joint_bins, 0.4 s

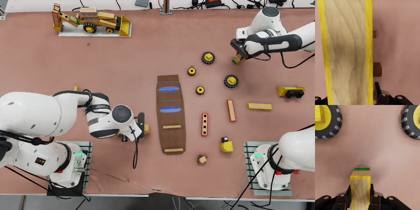R joints -16 30 24 -117 -22 143 -104, 592 -444 51, 1 -1 -100, 80 60 0, 32. L joints -20 0 -46 -162 8 155 16, 138 226 45, 0 13 -99, -100 -1 0, 53. Camera -49 27 1057, 31 3 -95, 0 -100 -3

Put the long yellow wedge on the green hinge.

128 128 128 128 128 128 128 0 128 128 127 128 128 128 128 153
